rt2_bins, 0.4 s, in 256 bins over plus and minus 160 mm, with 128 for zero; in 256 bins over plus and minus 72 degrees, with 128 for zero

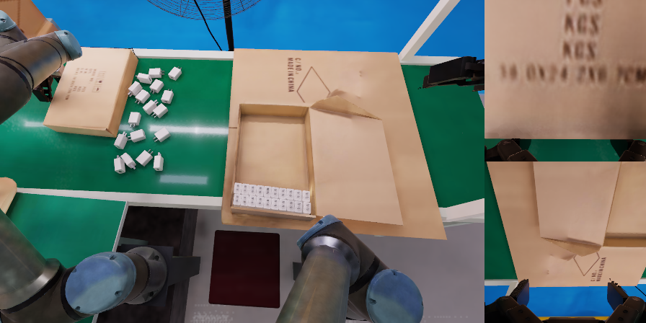R 377 -356 427, 48 2 -87, -1 100 2, 88. L 616 761 33, -1 17 -98, -100 -3 1, 88. Camera 70 -6 778, 37 4 -93, 6 -100 -2

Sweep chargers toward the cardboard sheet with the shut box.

0 128 128 128 128 128 128 0 128 75 129 128 128 128 0
